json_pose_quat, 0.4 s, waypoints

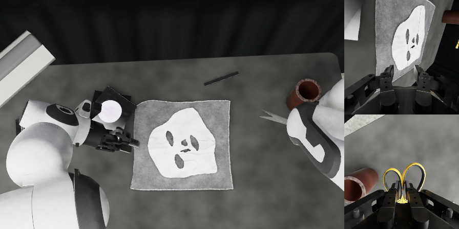R 465 -372 165, 1 0 -100, -91 41 -1, 12. L 453 165 91, -17 -79 -59, 11 -61 79, 40. Camera 152 49 1268, 32 -1 -95, -4 -100 0
{"right": {"position": [0.465, -0.372, 0.165], "rotation": [0.007, -0.544, 0.839, -0.001], "gripper": 0.012}, "left": {"position": [0.453, 0.165, 0.091], "rotation": [0.444, 0.890, 0.014, -0.101], "gripper": 0.040}}

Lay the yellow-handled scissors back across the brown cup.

{"right": {"position": [0.554, -0.414, 0.168], "rotation": [0.002, -0.544, 0.839, 0.001], "gripper": 0.000}, "left": {"position": [0.440, 0.221, 0.134], "rotation": [0.444, 0.890, 0.014, -0.104]}}
